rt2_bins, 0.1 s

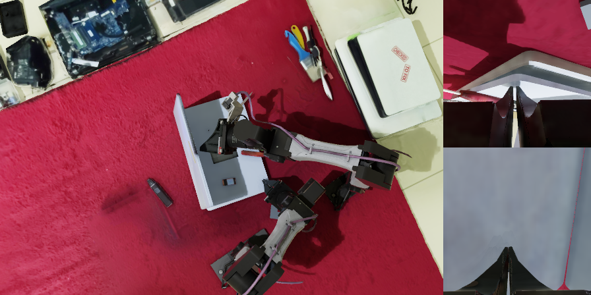R 346 133 185, 61 65 -45, -16 -46 -87, 0. L 153 27 38, 43 2 -90, -25 96 -10, 2. Camera 188 153 1461, 10 -5 -99, -56 -83 -1

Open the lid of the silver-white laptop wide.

0 130 133 129 129 128 128 255 128 128 128 128 128 127 251
